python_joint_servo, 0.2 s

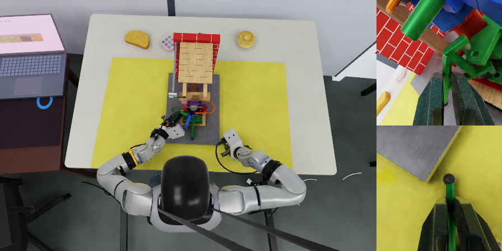R joints -19 -90 37 -35 88 34 -16, 216 -172 12, 42 29 -86, 51 -86 -4, 8. L joints -39 50 -56 -20 -9 21 16, 337 27 76, 81 -55 -20, -50 -49 -71, 8. Camera -5 0 1024, 30 -1 -96, 0 -100 1
right.servo_j([-0.340, -1.577, 0.645, -0.609, 1.542, 0.596, -0.277])
right.gripper.move(0.008)
left.servo_j([-0.673, 0.864, -0.979, -0.345, -0.150, 0.369, 0.286])
left.gripper.move(0.008)

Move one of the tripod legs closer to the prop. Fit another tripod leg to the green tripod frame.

right.servo_j([-0.333, -1.578, 0.647, -0.612, 1.537, 0.588, -0.277])
right.gripper.move(0.023)
left.servo_j([-0.665, 0.853, -0.988, -0.315, -0.138, 0.343, 0.292])
left.gripper.move(0.000)
